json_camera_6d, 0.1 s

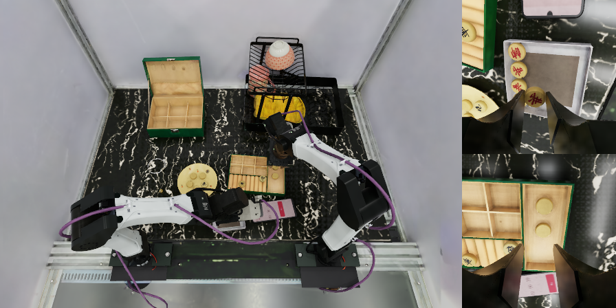R 165 39 982, 0 16 99, 100 6 -1, 37. L -9 193 921, 42 15 90, 12 97 -21, 25. Camera 950, -1 -51 -86
{"right": {"position": [0.165, 0.039, 0.982], "rotation": [0.057, -0.985, 0.164, 0.998, 0.057, -0.009], "gripper": 0.037}, "left": {"position": [-0.009, 0.193, 0.921], "rotation": [0.901, -0.198, -0.386, 0.121, 0.969, -0.214], "gripper": 0.025}}

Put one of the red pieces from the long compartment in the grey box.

{"right": {"position": [0.171, 0.053, 0.995], "rotation": [0.069, -0.978, 0.196, 0.997, 0.059, -0.056], "gripper": 0.037}, "left": {"position": [-0.018, 0.195, 0.927], "rotation": [0.915, -0.173, -0.363, 0.105, 0.974, -0.200], "gripper": 0.014}}
